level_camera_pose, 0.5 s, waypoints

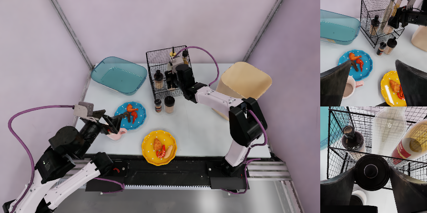R 51 664 580, -33 39 86, 93 -3 37, 62. L -213 539 293, 37 10 92, 92 -19 -34, 86. Camera 849, -2 86 51, 100 3 0
R513666395467539586593497537062 L447635323537510592592481466086

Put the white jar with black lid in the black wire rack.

R512675396466546582592498539021
